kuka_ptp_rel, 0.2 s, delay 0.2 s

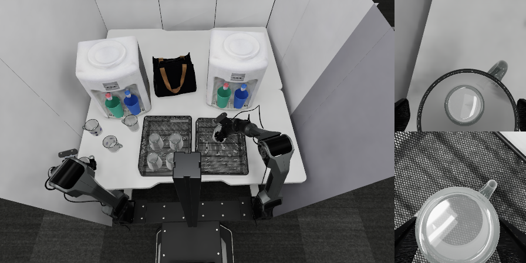R joints 17 108 -56 27 21 -47, 371 -154 70, 32 29 -90, 65 -76 -1, 65. L joints 64 95 -36 -59 28 103, 206 530 69, 46 9 -88, 20 -98 0, 99. Camera -162 -4 1091, 47 -2 -88, -3 -100 1

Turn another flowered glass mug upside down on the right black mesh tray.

R: GRIP(54.0)
L: PTP_REL {A1 -0.05, A2 0.03, A3 0.00, A4 -0.06, A5 -0.03, A6 0.07}
L: GRIP(99.6)
